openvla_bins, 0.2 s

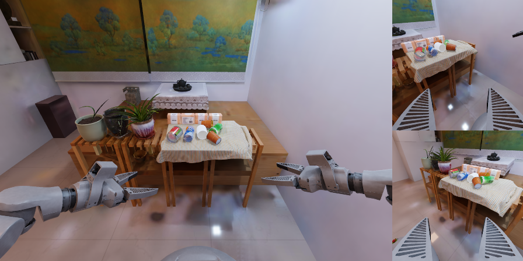R 315 174 656, -57 10 81, 75 -33 57, 119. L -200 202 615, 53 11 84, 78 33 -54, 118. Base. Camera 646, 1 -86 -51

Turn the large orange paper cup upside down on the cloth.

128 128 128 128 128 128 252 128 128 128 128 128 128 252 136 128 128
